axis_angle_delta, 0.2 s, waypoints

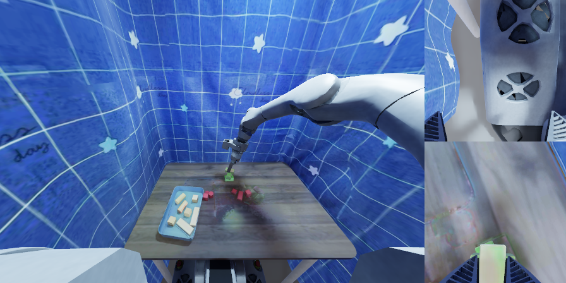R 482 -82 97, 9 22 -97, 93 -37 0, 29. L -89 241 -283, 7 2 -100, 1 -100 -2, 119. Base. Camera -122 23 648, 87 1 -49, 0 -100 -1

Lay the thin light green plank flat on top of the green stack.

right position: 0.1 -0.1 -0.3; rotation: -0.35 0.13 -0.93 0.2; gripper: 1.8
left position: 0.0 0.0 0.0; rotation: 0.85 -0.19 0.49 0.1; gripper: 11.9
base: 0.0 0.0 0.0
